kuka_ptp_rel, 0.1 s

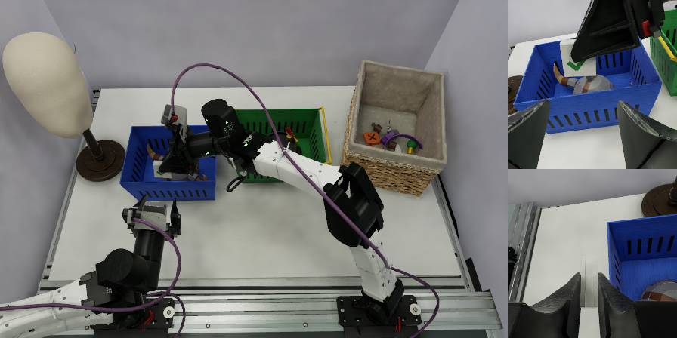R joints 49 121 104 0 -42 -1, 298 219 233, -5 97 -22, 98 1 -18, 14. L joints -71 19 12 19 -68 21, 203 216 230, 99 -5 9, -4 -98 -18, 62. Camera -162 3 941, 53 0 -85, -1 -100 0

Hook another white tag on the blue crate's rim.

R: PTP_REL {A1 0.20, A2 0.67, A3 1.07, A4 -1.51, A5 0.85, A6 -1.78}
R: GRIP(0.0)
L: PTP_REL {A1 -0.05, A2 0.12, A3 0.02, A4 0.12, A5 -0.09, A6 -0.06}
L: GRIP(63.1)
